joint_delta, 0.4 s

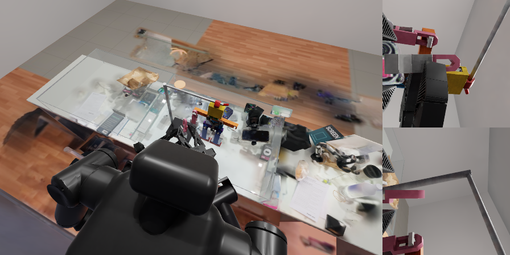R joints 9 -22 42 -127 -17 6 0, 357 121 238, 67 74 8, 74 -65 -20, 44. L joints 27 22 -12 -100 32 -44 -34, 346 132 184, 73 -57 37, -64 -76 11, 53. Camera 22 -66 894, 46 21 -86, 41 -91 0

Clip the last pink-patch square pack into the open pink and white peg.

R529471492479500481500499 L500500500500500500500489
